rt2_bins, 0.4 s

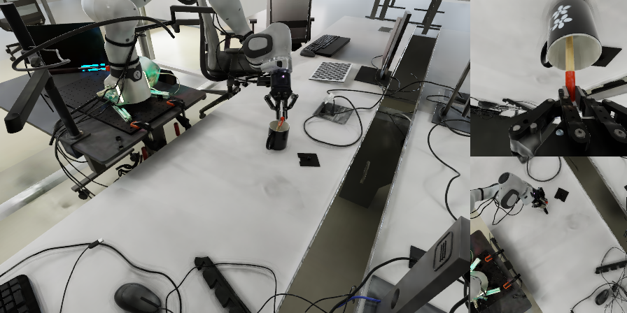R 627 160 153, 37 -53 -77, 81 59 -2, 15. Camera 910 -634 686, -39 64 -66, 85 52 0

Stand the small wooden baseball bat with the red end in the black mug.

0 126 131 117 125 126 129 255
